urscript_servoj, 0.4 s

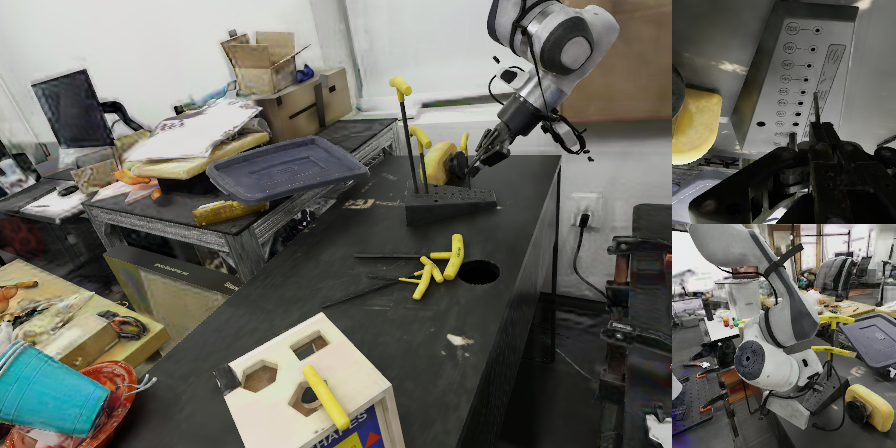R joints -17 29 -26 -130 95 130 -146, 473 -289 83, 63 28 -72, -40 92 0, 3. Camera 231 539 463, 54 -70 -47, -84 -50 -22
servoj([-0.2932, 0.5020, -0.4570, -2.2635, 1.6494, 2.2642, -2.5502])
rq_move(245)

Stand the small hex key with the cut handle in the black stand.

servoj([-0.2939, 0.5253, -0.4416, -2.2305, 1.6591, 2.2692, -2.5323])
rq_move(255)
